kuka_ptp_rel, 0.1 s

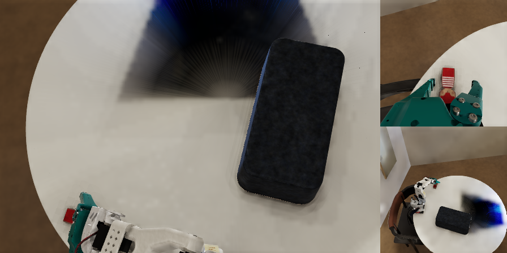R joints -72 -5 41 20 -79, 84 236 46, 18 54 -82, 98 -21 8, 53. Camera 1 1 775, 31 7 -95, 1 -100 -7

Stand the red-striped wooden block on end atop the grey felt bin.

PTP_REL {A1 0.00, A2 1.19, A3 0.31, A4 -1.74, A5 -0.02}
GRIP(52.4)
